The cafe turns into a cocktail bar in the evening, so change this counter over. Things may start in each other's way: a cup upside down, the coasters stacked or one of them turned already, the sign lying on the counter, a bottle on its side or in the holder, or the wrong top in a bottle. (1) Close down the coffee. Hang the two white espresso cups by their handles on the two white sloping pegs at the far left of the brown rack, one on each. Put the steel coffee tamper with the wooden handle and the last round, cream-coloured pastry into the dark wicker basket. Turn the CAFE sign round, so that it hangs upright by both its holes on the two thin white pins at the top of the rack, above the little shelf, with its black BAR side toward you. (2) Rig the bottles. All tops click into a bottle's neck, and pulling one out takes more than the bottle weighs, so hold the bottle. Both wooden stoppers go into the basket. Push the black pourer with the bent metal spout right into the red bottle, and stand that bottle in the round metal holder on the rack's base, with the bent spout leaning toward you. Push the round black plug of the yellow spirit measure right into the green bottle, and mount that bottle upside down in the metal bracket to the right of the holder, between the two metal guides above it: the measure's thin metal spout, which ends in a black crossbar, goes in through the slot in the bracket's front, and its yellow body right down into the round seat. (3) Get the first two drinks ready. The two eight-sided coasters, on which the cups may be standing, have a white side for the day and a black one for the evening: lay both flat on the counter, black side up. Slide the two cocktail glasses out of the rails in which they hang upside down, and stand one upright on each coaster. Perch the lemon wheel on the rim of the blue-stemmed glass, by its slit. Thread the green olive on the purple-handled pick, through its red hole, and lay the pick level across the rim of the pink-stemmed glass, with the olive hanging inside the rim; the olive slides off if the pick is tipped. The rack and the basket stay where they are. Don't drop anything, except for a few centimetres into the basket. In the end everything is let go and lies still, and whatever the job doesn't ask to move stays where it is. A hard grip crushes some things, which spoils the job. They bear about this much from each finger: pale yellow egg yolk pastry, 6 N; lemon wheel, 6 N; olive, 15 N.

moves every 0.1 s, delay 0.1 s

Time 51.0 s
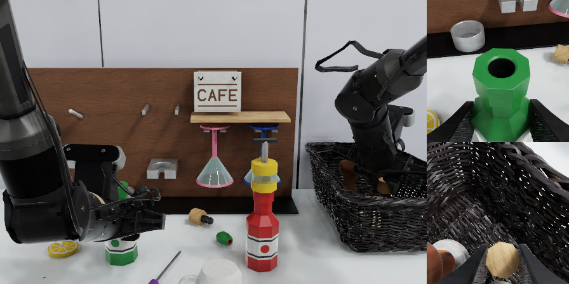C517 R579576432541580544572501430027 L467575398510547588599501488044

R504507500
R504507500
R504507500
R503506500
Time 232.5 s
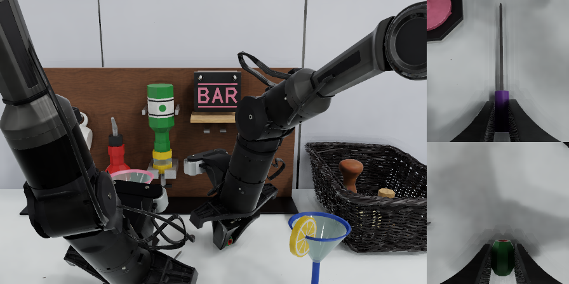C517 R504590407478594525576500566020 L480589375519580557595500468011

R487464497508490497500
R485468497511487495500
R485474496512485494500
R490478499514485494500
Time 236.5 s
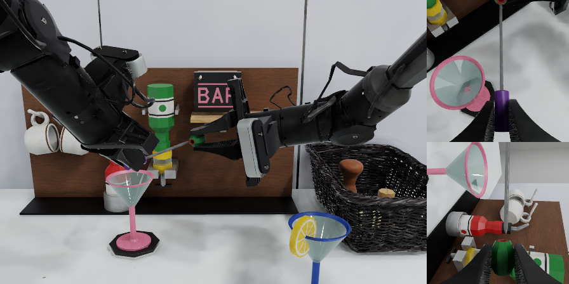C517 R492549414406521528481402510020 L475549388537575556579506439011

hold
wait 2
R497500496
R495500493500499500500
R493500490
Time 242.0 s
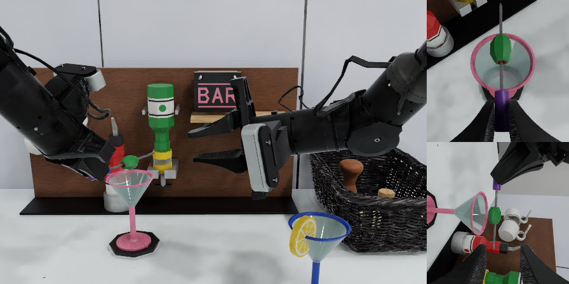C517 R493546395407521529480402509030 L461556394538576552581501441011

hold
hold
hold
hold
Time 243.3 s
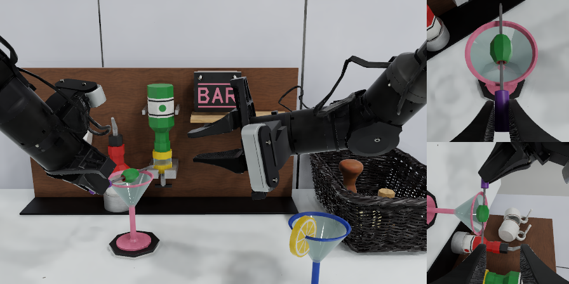C517 R493546395407521529480402509030 L461560393538576552581500441011

L500500500499500500516
L500500500499500500516
L500500500499500500512
hold
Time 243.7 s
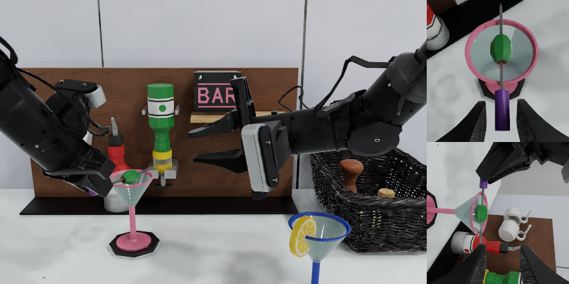C517 R493546395407521529480402509030 L461561393538577552581500441026

hold
L501498501
L501498501
L497490495
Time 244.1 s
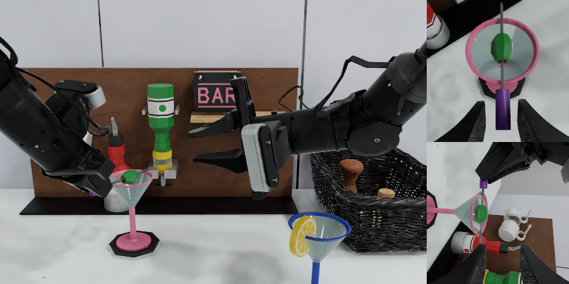C517 R493546395407521529480402509030 L461561393537577552581500441026

L493483489
L489475483
L486472479
L488477479
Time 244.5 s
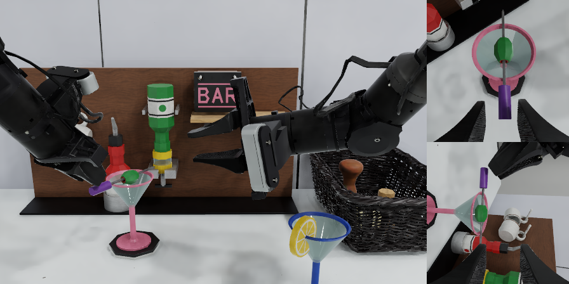C517 R493546395407521529480402509030 L459555391538576553581501441026

L490482481
L494491487
L498497491
L499500494
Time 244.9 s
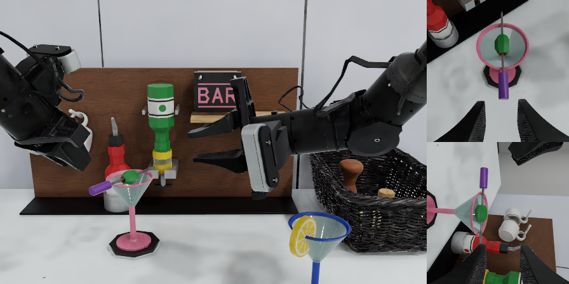C517 R493546395407521529480402509030 L456549387538576552580500440026

L500500495
L500501495
L500501495
L500500496
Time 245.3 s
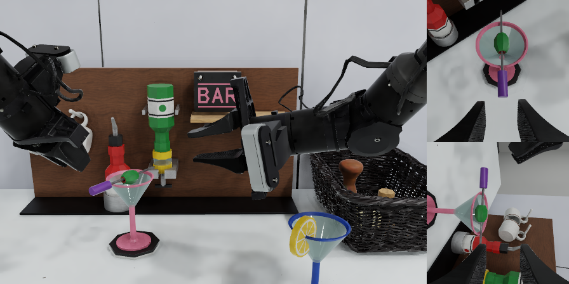C517 R493546395407521529480402509030 L456549386538577552580500440026

L500500498
hold
hold
hold
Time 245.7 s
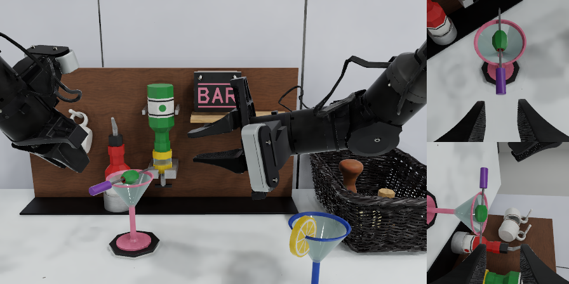C517 R493546395407521529480402509030 L456549385538577551580500440026

hold
hold
hold
hold
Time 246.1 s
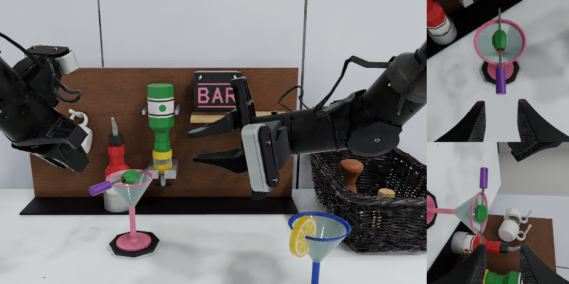C517 R493546395407521529480402509030 L456549385538577551580500440026

hold
hold
hold
hold
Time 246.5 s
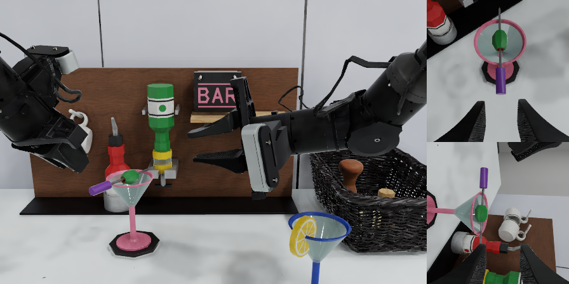C517 R493546395407521529480402509030 L456549385538577551580500440026

hold
hold
hold
hold
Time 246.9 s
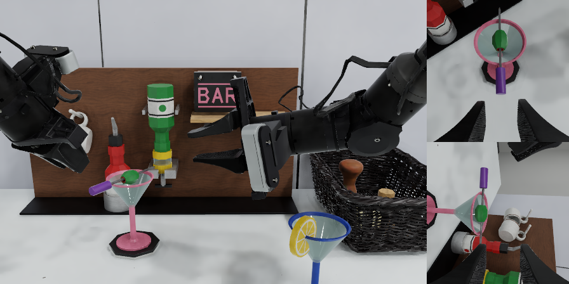C517 R493546395407521529480402509030 L456549385538577551580500440026

done
